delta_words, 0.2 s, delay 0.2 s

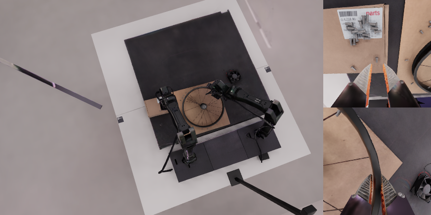R 385 1198 362, -14 92 38, 51 -26 82, 14. L 32 1179 234, -3 100 5, 98 2 19, 19. Camera 1303, 0 98 19, 100 0 0

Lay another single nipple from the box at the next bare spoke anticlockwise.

R left 3 up 1 tipaway 0 close 4 L left 3 up 7 away 5 tipaway 1 open 1
